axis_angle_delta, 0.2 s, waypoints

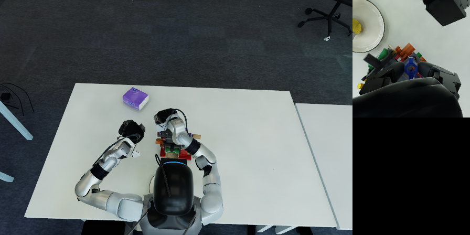R 350 53 212, -15 18 -97, 76 65 0, 20, tips -14 71 128, -14 99 126, -50 43 60. L 317 195 222, 46 45 -76, 70 -72 0, 53, tips 11 50 126, 12 112 133, 45 40 55. Camera -152 3 1053, 56 -1 -83, 2 -100 3

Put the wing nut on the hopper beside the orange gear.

right position: 0.0 1.0 0.5; rotation: -0.52 -0.28 0.81 5.0; gripper: 0.0; index: 0.0 0.0 0.0; middle: 0.0 0.0 0.0
left position: 0.0 0.0 0.0; gripper: 6.0; thumb: 0.0 0.0 0.0; index: 0.0 0.0 0.0; middle: 0.0 0.0 0.0
